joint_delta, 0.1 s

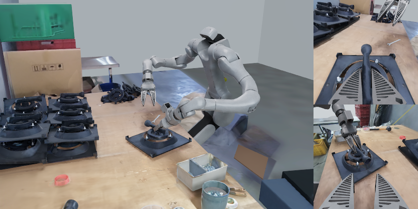R joints -96 -58 19 -134 29 -36 59, 371 -117 182, 23 75 -62, 96 -29 0, 62. L joints 87 57 -2 -122 -24 29 -57, 392 115 103, 21 -75 -63, -95 -30 4, 27. Camera 967 1688 871, -32 -88 -34, -94 34 0

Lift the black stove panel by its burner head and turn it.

R500500500500500500500501 L271489673630540408373473
